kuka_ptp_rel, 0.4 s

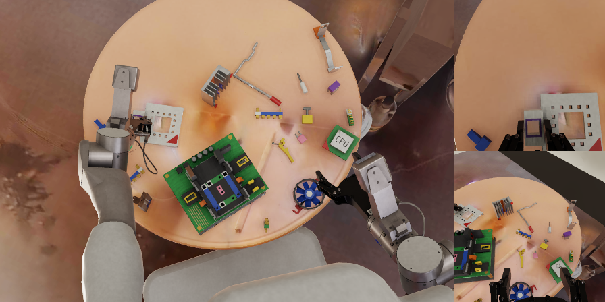R joints -59 18 1 -127 8 12 -3, 259 -233 234, 80 12 -59, 16 -99 1, 70. L joints -24 -5 7 -41 20 32 -18, 528 112 34, 46 -22 -86, -43 -90 0, 26. Camera 113 32 1304, 22 -7 -97, -30 -95 0

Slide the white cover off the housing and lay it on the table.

L: PTP_REL {A1 -0.49, A2 0.67, A3 2.10, A4 1.10, A5 -3.13, A6 -0.46, A7 1.25}
L: GRIP(12.6)
